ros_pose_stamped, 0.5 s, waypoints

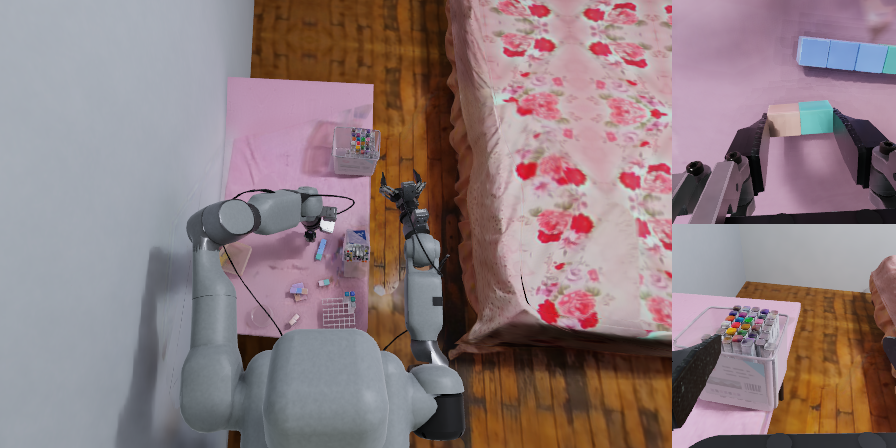R 665 -219 261, 96 13 -25, 14 -99 0, 100. L 513 61 43, 1 1 -100, -99 11 -1, 39. Camera 56 -6 1448, 34 -1 -94, 1 -100 2
right_pose: {position: {x: 0.6651, y: -0.2185, z: 0.2605}, orientation: {x: -0.790, y: -0.056, z: -0.609, w: 0.042}}
right_gripper: {position: 0.1004}
left_pose: {position: {x: 0.5134, y: 0.0611, z: 0.0434}, orientation: {x: -0.667, y: 0.745, z: -0.001, w: 0.005}}
left_gripper: {position: 0.0388}

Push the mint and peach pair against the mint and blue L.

left_pose: {position: {x: 0.4974, y: 0.0559, z: 0.0427}, orientation: {x: -0.614, y: 0.789, z: 0.000, w: 0.001}}
left_gripper: {position: 0.0287}
